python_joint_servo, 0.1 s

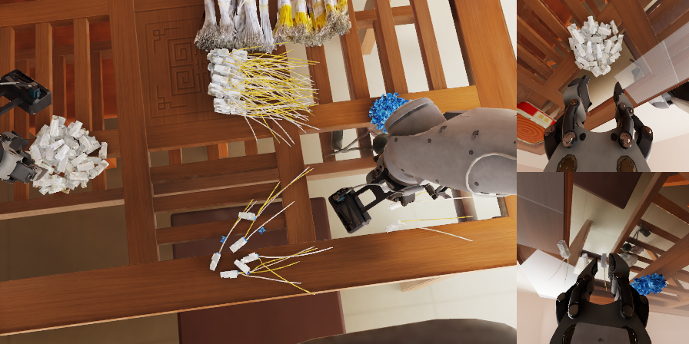R joints 24 -73 -66 -83 -34 -34 13, 432 -212 14, 0 1 -100, 93 38 0, 21. L joints 13 -34 -15 -73 13 -24 -70, 504 365 133, 16 -14 -98, -64 -76 0, 40. Camera 193 41 979, 29 -3 -96, -12 -99 0
right.servo_j([0.417, -1.268, -1.150, -1.443, -0.590, -0.599, 0.230])
right.gripper.move(0.021)
left.servo_j([0.228, -0.600, -0.265, -1.282, 0.219, -0.424, -1.215])
left.gripper.move(0.040)

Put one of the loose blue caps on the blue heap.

right.servo_j([0.443, -1.263, -1.149, -1.465, -0.577, -0.608, 0.241])
right.gripper.move(0.022)
